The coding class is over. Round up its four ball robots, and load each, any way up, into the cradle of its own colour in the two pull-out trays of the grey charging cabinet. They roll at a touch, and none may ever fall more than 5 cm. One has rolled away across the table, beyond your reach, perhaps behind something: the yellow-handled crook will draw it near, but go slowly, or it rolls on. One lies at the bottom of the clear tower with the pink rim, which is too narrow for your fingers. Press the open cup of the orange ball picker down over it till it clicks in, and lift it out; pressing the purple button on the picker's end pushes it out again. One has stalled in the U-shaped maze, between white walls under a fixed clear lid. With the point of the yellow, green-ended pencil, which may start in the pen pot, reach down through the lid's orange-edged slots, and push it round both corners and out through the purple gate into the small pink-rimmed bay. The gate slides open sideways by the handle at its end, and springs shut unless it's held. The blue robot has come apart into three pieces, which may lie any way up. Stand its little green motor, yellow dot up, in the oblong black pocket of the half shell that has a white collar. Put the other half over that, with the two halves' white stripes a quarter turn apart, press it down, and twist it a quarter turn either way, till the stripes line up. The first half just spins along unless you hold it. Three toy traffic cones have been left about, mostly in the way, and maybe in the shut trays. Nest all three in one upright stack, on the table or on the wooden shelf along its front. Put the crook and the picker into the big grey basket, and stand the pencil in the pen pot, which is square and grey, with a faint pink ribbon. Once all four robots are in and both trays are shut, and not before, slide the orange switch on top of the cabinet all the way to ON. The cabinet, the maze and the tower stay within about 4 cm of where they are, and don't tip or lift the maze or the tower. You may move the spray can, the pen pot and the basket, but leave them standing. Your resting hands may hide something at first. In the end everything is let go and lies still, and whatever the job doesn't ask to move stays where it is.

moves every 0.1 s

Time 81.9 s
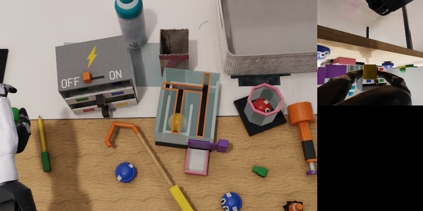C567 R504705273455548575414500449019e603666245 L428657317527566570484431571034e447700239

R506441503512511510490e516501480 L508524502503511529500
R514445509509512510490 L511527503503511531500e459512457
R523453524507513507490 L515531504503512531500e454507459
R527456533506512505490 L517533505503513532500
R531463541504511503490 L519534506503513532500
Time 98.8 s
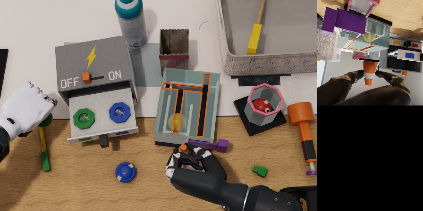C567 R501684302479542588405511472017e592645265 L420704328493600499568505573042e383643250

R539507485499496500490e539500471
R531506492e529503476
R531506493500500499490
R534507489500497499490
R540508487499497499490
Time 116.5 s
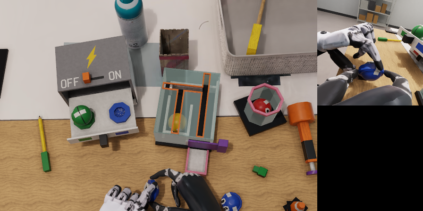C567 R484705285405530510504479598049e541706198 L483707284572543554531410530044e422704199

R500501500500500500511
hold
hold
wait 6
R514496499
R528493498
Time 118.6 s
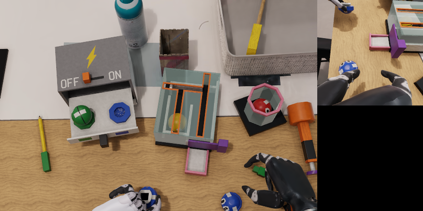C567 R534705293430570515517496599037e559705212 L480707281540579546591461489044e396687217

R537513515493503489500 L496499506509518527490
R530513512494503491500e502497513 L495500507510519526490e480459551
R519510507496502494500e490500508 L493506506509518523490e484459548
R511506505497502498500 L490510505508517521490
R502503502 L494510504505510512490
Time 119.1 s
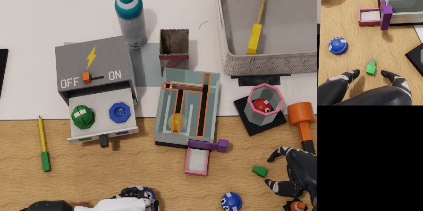C567 R545710296439578511521502598037e562704217 L477710282522584549591500459044e389673236

R502501501 L498508503502503504490e498487515
Re486501502 L500507500e498488512
Re484502502 L499506500
R497499501 L497503503
R497500501 L498502502
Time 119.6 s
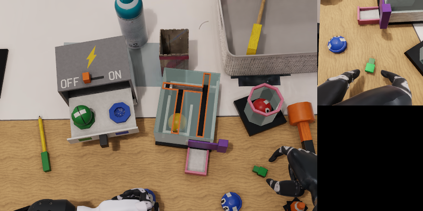C567 R546710296439579511521502598037e558704218 L477713282522584549590502457044e389670240

L499501501e498491508
Le498490508
L498500502
L498499503
L498500502
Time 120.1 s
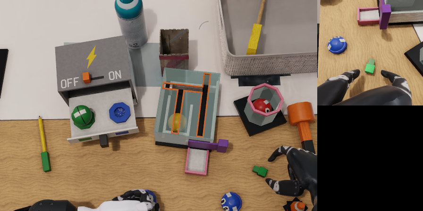C567 R546710297439578511521502598037e558704218 L478714281522584549590502456044e389668242

L498500501
hold
hold
hold
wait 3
R497505500 L501502499500501501490
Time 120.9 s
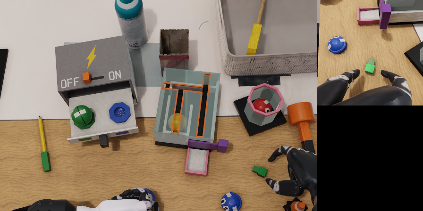C567 R546710297439579511521502598037e558704218 L477713282521584549590502457044e389667242

R495509500 L501503499
R494511499 L501504499
R495510499 L501504499e501495506
R496510499 L501503499e500493507
R496509499e489502496 L501502499
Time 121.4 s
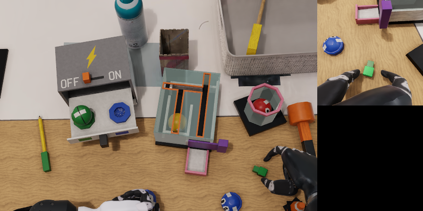C567 R544714297439579511520502598037e555704217 L478714281522584549590503456044e389666243

R495509499e488502496 L500502500
R496506499 L499503500
R498505499 L500503500
R499505499 L500502499
R499504499500500500472 L499502499499500500519e500496504
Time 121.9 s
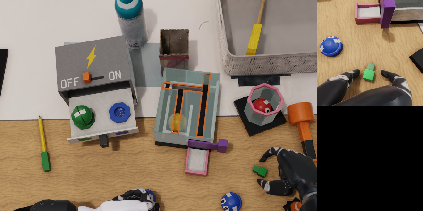C567 R542716298439578511520502598028e552705216 L478714282522584549590502456045e389666244

R500502499500500500472 L499503499499500500519e500496504
R500501499500500500492 L499502499500501501510
R500501499500500500495
R500501499500500500495
R501501499500500500495
hold
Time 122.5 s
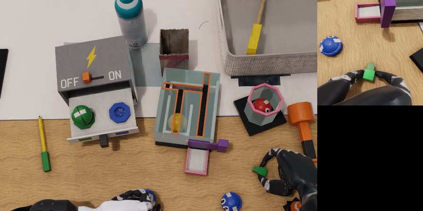C567 R542716298439578511520502598017e553705216 L477715282521585549590503456052e389665245

hold
hold
hold
R500497501500492500490 L500484497499499499500
R501493502500485500490 L500468494
R505494504500482499490 L507466495492493498500
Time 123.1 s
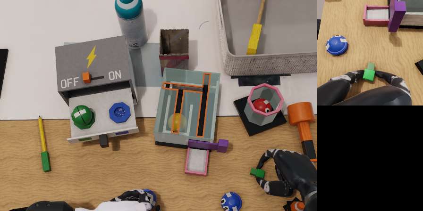C567 R541716296437577502506503600017e558704217 L477709280520586546591500460052e388663245

R505496506501481498490e545489516 L514473498485486497500
R506497507501481498490e549485517 L525480500480481495500
R509498506501481497490 L533483499477480493500
R510497507501482497490 L539487500476480492500e529519522
R507497507501482498490e537479521 L541491501475480492500e535523522
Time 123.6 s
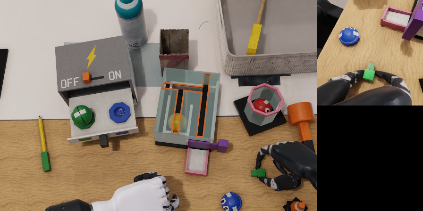C567 R541716297439577480472503596017e575698224 L488702281515598514599485500052e395667250

R505497508501482498490e538475523 L543496502474480492500
R509498507501481497490 L544498503474479492500
R510497509501482497490 L543501503474479491500
R507498510501482498490 L543504502474480491500e555544496
R505500509501486499490e521475523 L540508501473480491500e558547487
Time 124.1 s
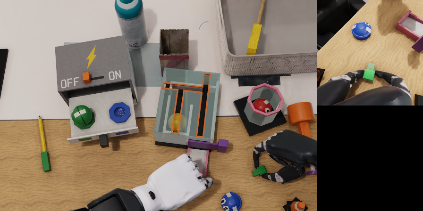C567 R542716298449577463443501582017e586689234 L506702284526594479589485543052e417681254

R504503508501491499490e531468519 L541510499471478489500
R507503504500495497490 L537512498472479490500
R510502503500498495490 L534512497474481491500
R505499503501500498520 L527510496479484492500e561533464
R502499502500500499520e511488503 L521509495483488493500e548522470
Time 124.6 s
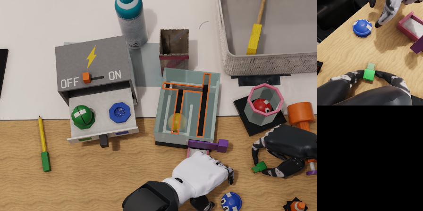C567 R542716299451578460437501578021e593682238 L520707284548576456569499573052e443698243

R502499502500500499512e513486504 L514506496488493495500
R505500502 L510505497492495496500
R503499503 L505502499496497498500e516505489
L503501499e511504491
L503500498
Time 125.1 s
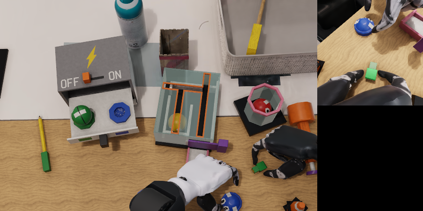C567 R543717299453578460437502578025e596679238 L523708283553570452564504577052e451701238

L501501498
hold
hold
hold
hold
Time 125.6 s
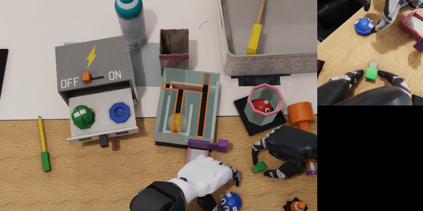C567 R543717299453578459437502578025e596678238 L523709283553570452564504577052e452701237

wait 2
R500492500 L503506498
R499486500 L505511496
R499486501 L504510497500501500500
R498492500504499496500e509490501 L504509496e517506482
R499497498506500492500e511490499 L504508498e520507480
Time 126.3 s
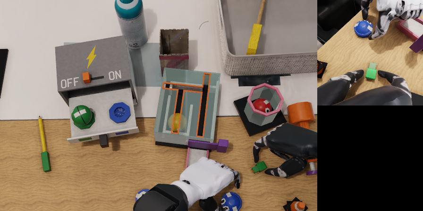C567 R543714299455580461439504579025e598676239 L524713283552571453565503576052e454702234

R500498497506499491500 L506508495
R500498498505499494500 L504507496
R498497498507500491500 L501505498
R497496498509500487500 L501506499e506502491
R493494496510499487500 L501506499e507502492
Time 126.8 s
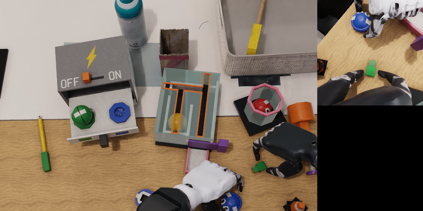C567 R543713300470592473441505581025e600675238 L525714281553570452565503576052e458704229

R493495496510499487500e501497502 L501505498
R493494497510499487500e499498504 L500504499499499500476
R494494497511499486500 L500504499499500500476
R493494499507499493500 L500505499499500501488
R492497497 L499505499
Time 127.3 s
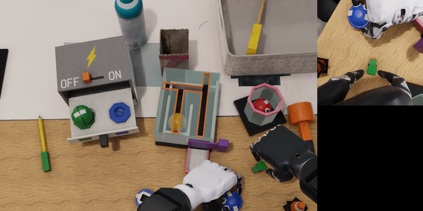C567 R543712299490599487443505582025e600674239 L526714282554570453565502576038e459704228

R496498498 L499505499
R497498499 L499505499
R497499499 L500505499
R498499500 L500505499
L500505499
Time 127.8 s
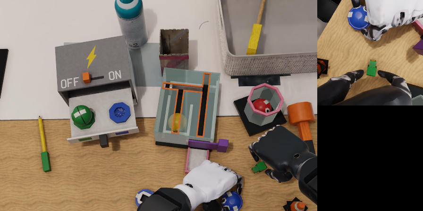C567 R543712299489599486443505582025e600674239 L526714282554570453565502576038e459704228

L499505499
L499505499
L499505499
L500505499
L500505499499500501523
L499505499499500501523
L499505499499500501512
L499504499
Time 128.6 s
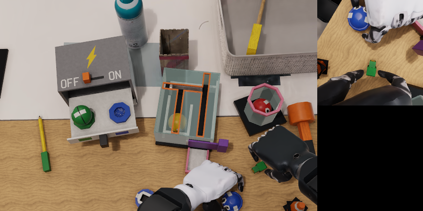C567 R542712299489599486443505582025e600674239 L526714282554570453565502576049e459704228

L500504499
L500504499
L500504499
L499504499
L499504499
L500504499
L500504499
L499504499
L499504499
L500504499
L500504498
L501500499
L502496500501501502500
L498498498
L496499497
L495500496
L496501496
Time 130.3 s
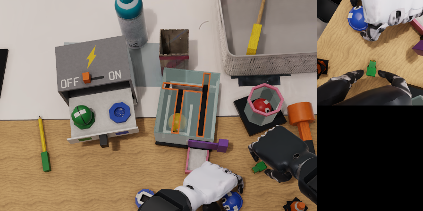C567 R542712299489598486443505582025e600674239 L525714280552571453565503576049e459704228

L496503496
L497505496
L497504497
L498502498
hold
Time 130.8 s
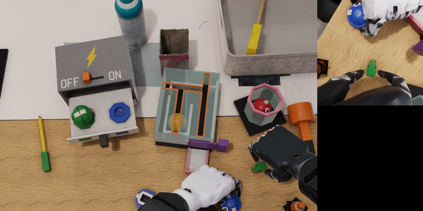C567 R542712299489598486443505582025e600674239 L524715279552571452565503576049e458704227

hold
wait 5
L500502501
L501505501499500500500
L501504500499500500478
L500503500499500500478
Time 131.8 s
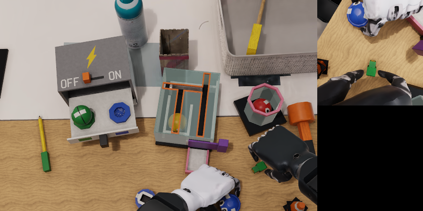C567 R542712299489598486443505582025e600674239 L524715280552571453565502576044e458705226

L500503499499500501489
L500502499499500501493
L500502499499500500493
L500502499499501500493
L500502499
L500502500
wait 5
L500502499499500501504
R498499499504501495500 L500487500
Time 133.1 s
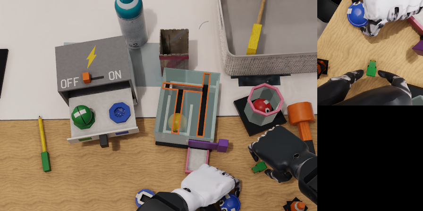C567 R543711299491599487443505582026e600675239 L524715279552571452566503575042e457704227

R497499499507501490500 L500472500
R494499498506500493500 L502472502502499499500
R493498498505500494500 L489476504504500497500
R497498499506502492500 L474481501502501498500
R494498499506501492500e486512501 L465484502502501499500
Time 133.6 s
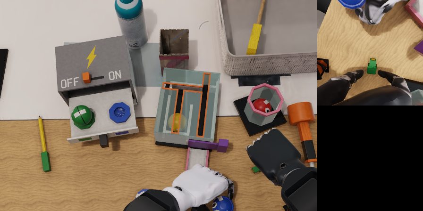C567 R542711299507600498446506584026e596676241 L518708278550570449567506574042e454704230

R493498498506500492500e484515499 L462486504503501499500
R492500497506500492500 L462486503503501499500
R493501496506500492500 L462488503
R494502496506500492500 L462490503503501500500
R494500497506501492500e483516495 L461493502503502500500
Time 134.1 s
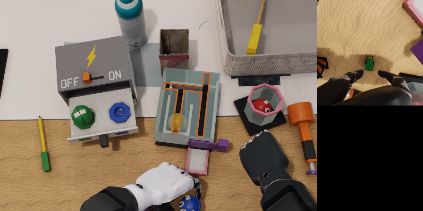C567 R541709300523597510448504586026e590681242 L501704278549569448570505572042e439703231

R494500497505501493500e488510498 L461494503503501500500e453490502
R494504495506499495500 L461495503e450488501
R499503498504499496500e490516487 L473497504
R499501498500502497500e470537468 L489497504
R497504494500503496500 L485496502502501499500
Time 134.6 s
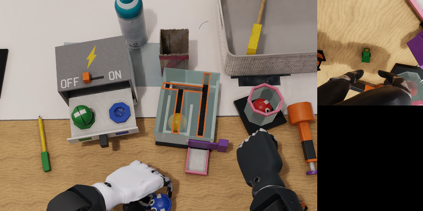C567 R542707302535591520448501586026e580690237 L488704278548570447571505571042e423699231

R491512486499504497500e444539462 L475496501e464485499
R486513487501503496500 L462497505502501500500e452480497
R492506494505501492500 L456500504
R495504496505500492500e501500499 L462499504
R494505496505500492500e502500499 L464498505502500500500e464479492
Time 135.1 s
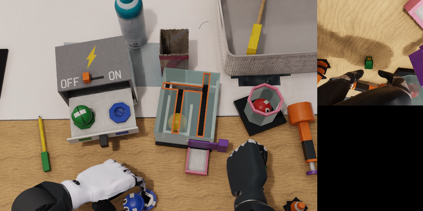C567 R538709298546586524452501588026e566700228 L472704279548570446573503569042e407692229

R497504498506501490500 L466499504502502500500e464476493
R499504498505501491500 L466501505
R498504498502500495500 L480500503
R498504498502500497500 L486498503
R499502499503501496500 L487498502e486488498
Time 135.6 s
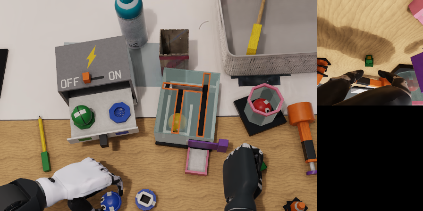C567 R538710298557577529454500589026e565700227 L461705281546570446574504568042e397686226

R498503498503501496500e491505491 L486498503501501499500e485486498
R498503498502501497500e490505490 L487498503
R498505497500500498500 L492498503
R499504498500500497500 L494497503
R500502499501500497500 L494496502
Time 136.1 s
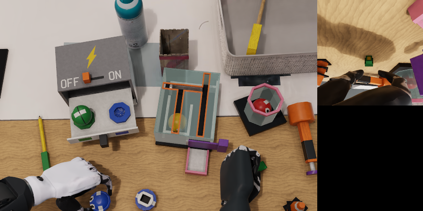C567 R538710298560573531455499589026e563701225 L455706281545570445574505567042e392682225

R499502499501500497500 L494496502
R499502499502500497500e493504491 L495496503
R499503499e492504490 L497497502e494493500
R499505497 L500496502e495494501
R501503498 L501497500
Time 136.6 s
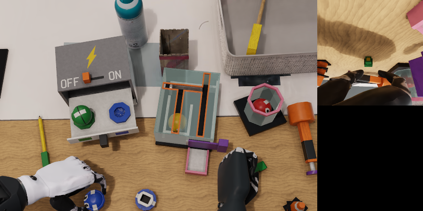C567 R537710298562571533455498589026e561702223 L452706281545570445574505567042e390680225

R501502499 L503496501
R501502499 L503496501
L503496501
L502497501
L502497501
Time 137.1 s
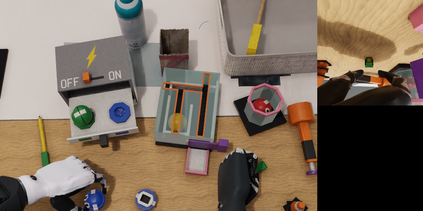C567 R537710297562571533455498589026e561702222 L452706282546570446574504567042e390680225

L501498501
hold
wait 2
R503505501
R506509502
R507510501
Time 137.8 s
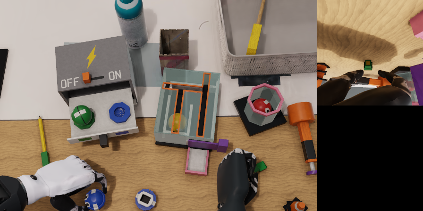C567 R537713298562571533454499589026e561703221 L453705282546570446574504567042e390680225

R507508501
R506507501
R507507501
R506507501
R505505501
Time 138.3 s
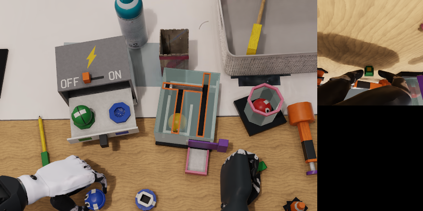C567 R539716298562571533454499589026e563703220 L453705282546570446574503567042e390680225

R504503501
R504502501
R504501501500500500477
R503501500500500500477
R502500501500501500491e498501497
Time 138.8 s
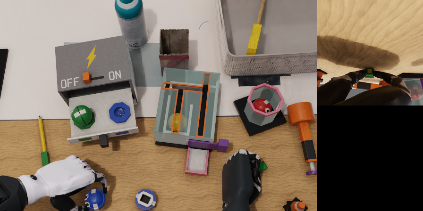C567 R540717299563571533454499589011e563703220 L453705282546570446574503567042e390680225

Re498501497
R502500500
hold
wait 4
R500487499499497502500
R500474499498495503500
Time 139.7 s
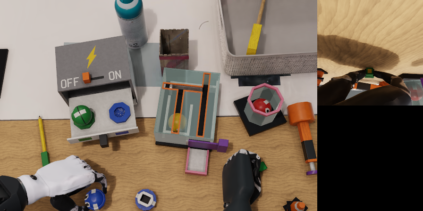C567 R539715298560573532452501588011e564702220 L453705282546570446574503567042e390680225

R501470499496490507500
R502472500493486511500
R497471499489484514500e539478532
R491468499487482515500e541470542
R481465502487482515500
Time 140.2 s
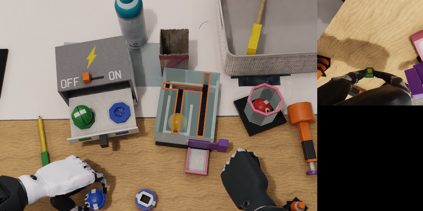C567 R532706292529593524427505568011e576695231 L453705282546570446574503567042e390680225

R473467502486485516500
R462471501484487516500
R455475501483488516500
R448481499481490516500
R444484497480493516500e478480534
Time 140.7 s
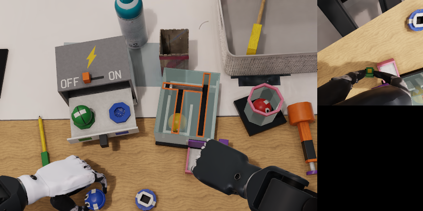C567 R511697288497600493413500549011e576684249 L453705282546570446574503567042e390680225

R442490495478494515500e477481531
R445494495477494513500
R446501493473496513500
R446505490471497513500e467495514
R457510490473499511500e477495510
